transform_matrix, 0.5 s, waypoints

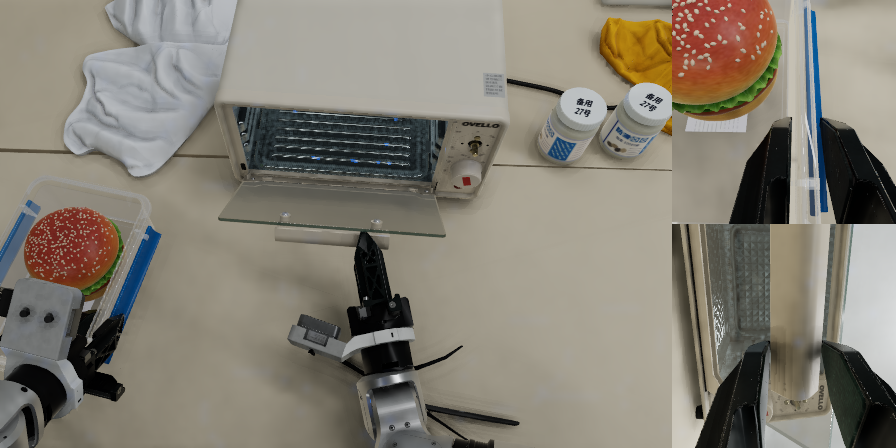R 350 -36 90, 97 20 15, -15 2 99, 28. L 262 212 98, 76 -17 -62, -21 -98 1, 15. Camera 92 -13 654, 45 1 -89, 3 -100 0
right matrix: -0.194 -0.155 0.969 0.350 0.980 0.016 0.198 -0.036 -0.046 0.988 0.149 0.090; gripper: 0.028
left matrix: 0.612 -0.211 0.762 0.262 -0.121 -0.977 -0.174 0.212 0.782 0.014 -0.623 0.098; gripper: 0.015

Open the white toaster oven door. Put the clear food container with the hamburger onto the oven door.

right matrix: -0.212 -0.029 0.977 0.317 0.977 0.002 0.212 -0.040 -0.009 1.000 0.028 0.112; gripper: 0.052
left matrix: 0.579 -0.368 0.728 0.263 -0.221 -0.930 -0.295 0.223 0.785 0.010 -0.619 0.101; gripper: 0.000
